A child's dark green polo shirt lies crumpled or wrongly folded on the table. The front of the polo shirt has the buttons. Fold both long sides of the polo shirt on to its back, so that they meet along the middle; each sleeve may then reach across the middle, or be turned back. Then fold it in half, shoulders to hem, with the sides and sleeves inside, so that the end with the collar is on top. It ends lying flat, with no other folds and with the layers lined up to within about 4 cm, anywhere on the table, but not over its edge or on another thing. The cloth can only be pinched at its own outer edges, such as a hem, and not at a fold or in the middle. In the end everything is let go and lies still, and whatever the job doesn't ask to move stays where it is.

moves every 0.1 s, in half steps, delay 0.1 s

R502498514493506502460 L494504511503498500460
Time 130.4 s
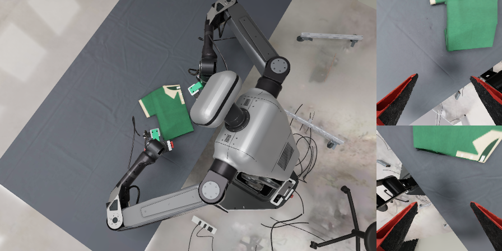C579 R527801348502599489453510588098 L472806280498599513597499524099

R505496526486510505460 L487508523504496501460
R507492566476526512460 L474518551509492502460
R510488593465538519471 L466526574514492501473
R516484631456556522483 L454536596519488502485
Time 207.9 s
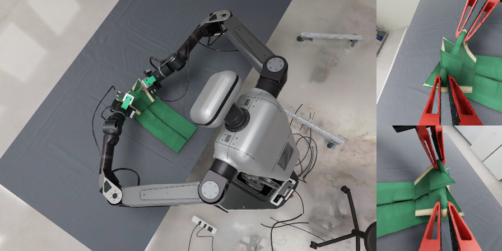C579 R450805353424556468444466575012 L434802337507568573585534459012

R566434457503488515490 L561434433511510506490
R569444452500486513490 L563442430509510504490
R573458447500486510490 L567458428506510505490
R576468447502488507490 L573466427506510505490
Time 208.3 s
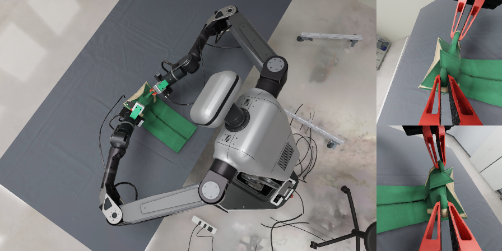C579 R463795342422550462440460569012 L448792325512564576580539455012

R581484441502488507490 L577482425505508506490
R581494436504488508490 L577494425507508508490
R584514436507488508490 L579514427507508510490
R584526433508490509490 L579526427507506510490
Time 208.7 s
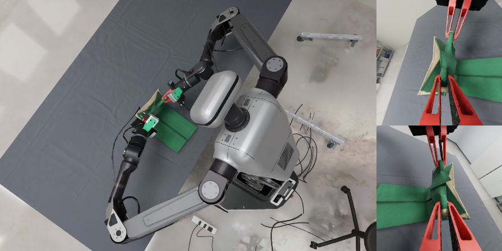C579 R478793332422547459438452563012 L463790312513561578574547452012

R582542429508490509490 L577538428507504513490
R581550426507488510490 L576546430509504514490
R578564431508488509490 L573562435509506514490
R576574437511490509490 L569570439508506516490
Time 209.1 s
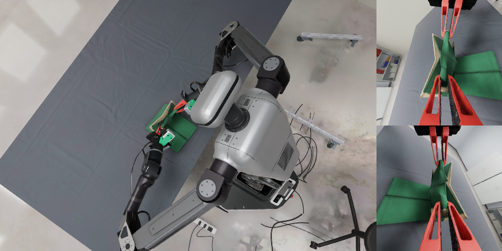C579 R492801321420543458440439553012 L477799301509556583565559453012

R568582444512492507490 L564578446508504516490
R563586447512494507490 L560580451509504514490
R551582456510494507490 L549580459506504512490
R544576463509496504490 L537578465503502512490
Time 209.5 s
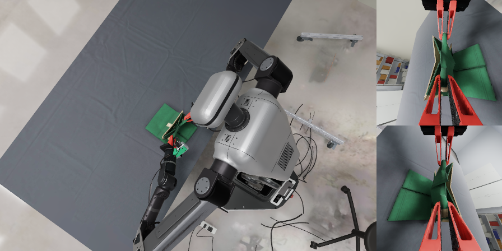C579 R502816313418540459444428542012 L488814292506550586555571455012

R532566474512498504490 L527566475505502514490
R524554478512502507490 L523558483506502512490
R516540482514506508490 L516548489507500510490
R513534483515508507490 L513542493509500512490
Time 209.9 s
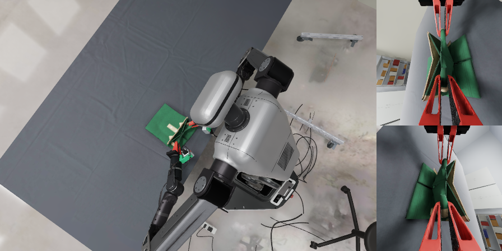C579 R507827310415540465449421534012 L491825288501547588547578458012

R508522486512508504490 L509530494507502510490
R504514488509508502490 L508520496505500506490
R500504493504504501516 L503506500503500502516
R498498493499500502516 L502500501502500501516
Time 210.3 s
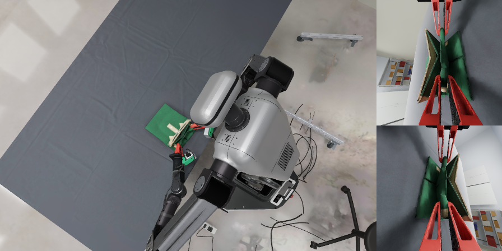C579 R508830309413540472452418531013 L493829287499543590543582461013

R497494498499500502512 L496496502502500501512
R494496501 L496498502
R494496501 L496498502
R494496501 L496496502
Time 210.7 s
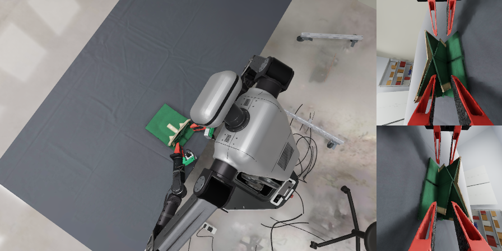C579 R509830308413540472452418531026 L493830287499543590542582461026

R494496501 L496496502
R496496499
hold
hold
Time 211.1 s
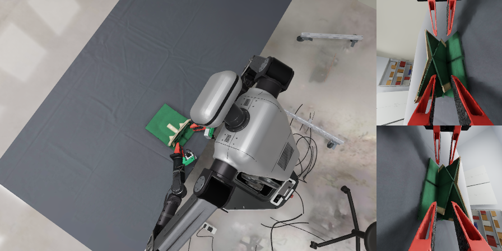C579 R508830308413540472452418531026 L493830287499543590543582461026

hold
hold
hold
R505496504 L500492490
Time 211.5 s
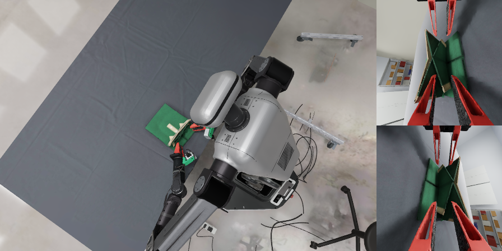C579 R508830308413540472452418531026 L493830287499543590543582461026

R511492506 L501486483
R527484513 L503462477489498491500
R543482523 L501444473478496483500
R557480541499502492500 L494424495460490470500
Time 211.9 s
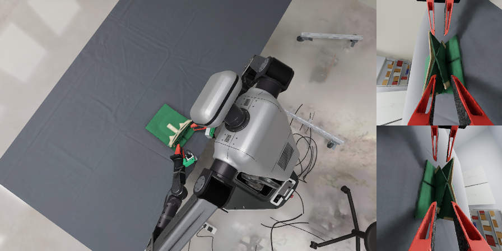C579 R511826309412538471454417532026 L494824284502549587549575456026

R562480555497504488500 L489420514448488460500
R550472576491510473500 L486426555442490453500
R542472590485516461500 L477436586441492452500
R515450599478522453500 L465458614447496457500
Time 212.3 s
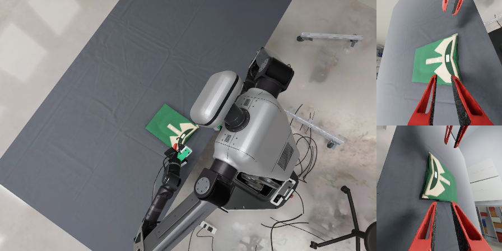C579 R522821320419552473442431543026 L492816287515578561574532441026

R501444607475528443500 L454478629452496464500
R482428612477528445500 L463512608468498476500
R471420617479528449500 L482538577481500485500
R473424615480528450500 L500560536490500493500
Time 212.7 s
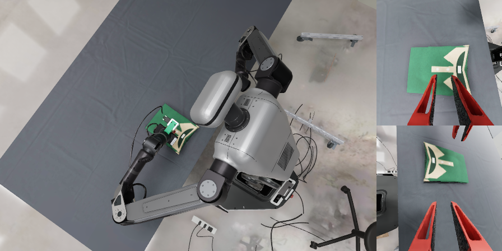C579 R525815333440574470429468563026 L484816305528586542579504439026

R474424616482530451500 L508568516
R471436604490528464500 L524552495
R468448584496524479500 L529534485
R476470547499514494500 L537516478
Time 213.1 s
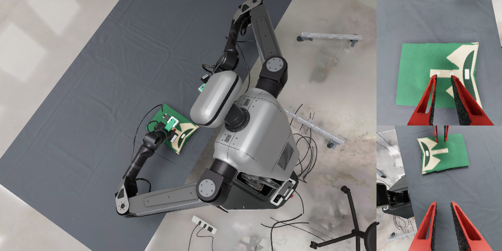C579 R523804349462586467434499575026 L486827307530587540579500439026

R487488520502506501500 L541508473
R498496506 L537502468
L533498467
L519478469
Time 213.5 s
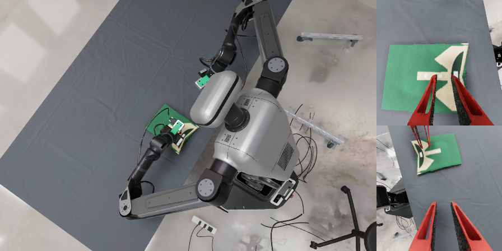C579 R521803351461586468435499576026 L493827302530587539579500439026

L507460470
L486444469
L468434466
L466446472
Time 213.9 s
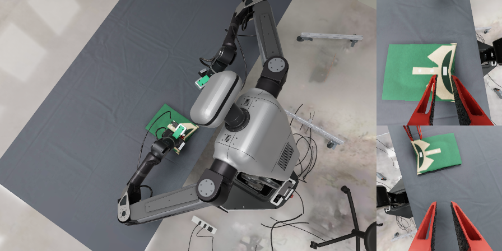C579 R522803351461586468436499577026 L493818296532587538579498438026

L473462479
L487482490
L494492495
hold
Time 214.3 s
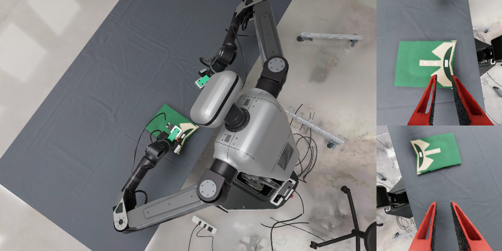C579 R522803351461586468436499577026 L490814294530587539579500439026

hold
hold
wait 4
L494496491
L487494480500498500500
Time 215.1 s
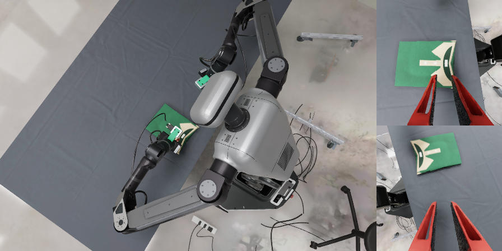C579 R522803351461586468436499577026 L490813293531587539579500438026

L470490457500492500500
L458486440500488500500
L439480415497482500500
L430478401497480500500
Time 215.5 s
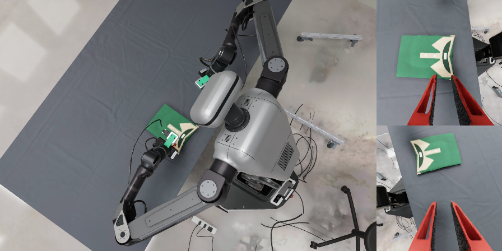C579 R522803351461586468436499577026 L484810283530586541581499442026

L423476393499478502500
L423476390499476502500
L427480404499476502500
L438482417499478502500
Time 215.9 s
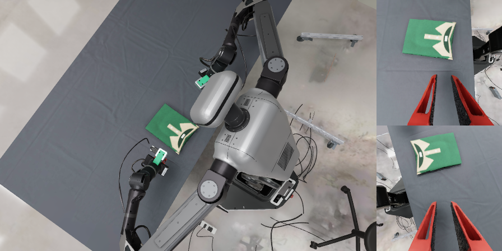C579 R522803351461586468436499577026 L472805264525586544587499451026

L454488442497484500500
L466492462497488500500
L482498481
L492500491
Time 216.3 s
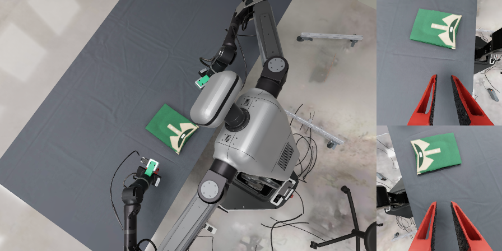C579 R522803351461586468436499577026 L466803256522586545590499457026

L494502495
L495502496
L495502496
L495502496
L495502496
hold
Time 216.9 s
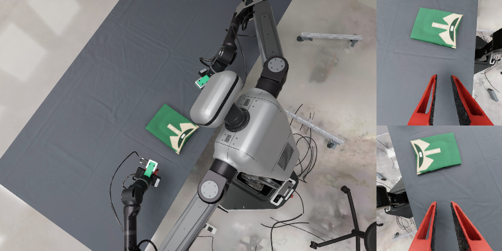C579 R522803351461586468436499577026 L465803256522587545590499457026

hold
hold
hold
hold
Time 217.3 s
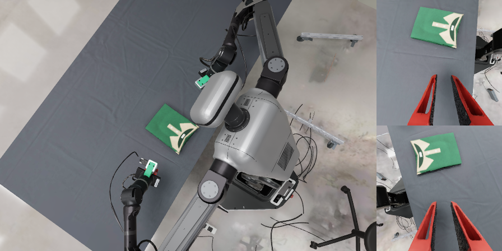C579 R522803351461586468436499577026 L465803256522587545590499457026

hold
hold
hold
hold
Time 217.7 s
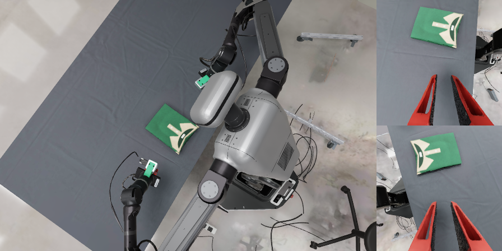C579 R522803351461586468436499577026 L465803256522587545590499457026

hold
hold
hold
hold
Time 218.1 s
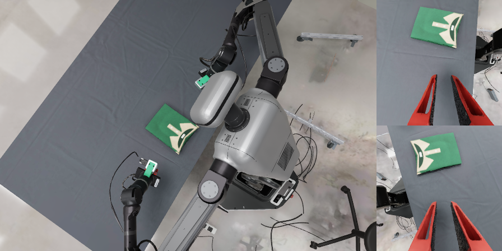C579 R522803351461586468436499577026 L465803256522587545590499457026

done
